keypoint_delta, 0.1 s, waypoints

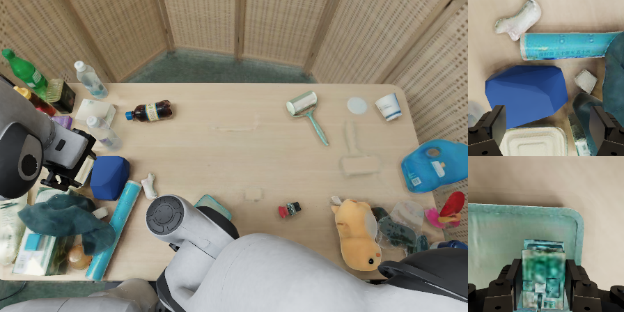R -109 803 85, 3 100 2, -65 3 -76, 32. L -368 639 213, -1 100 -1, -31 -1 -95, 63. Camera 884, 0 93 36, 100 0 0

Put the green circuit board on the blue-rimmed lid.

R497518505474502470514498518 L500499500502501504499500495
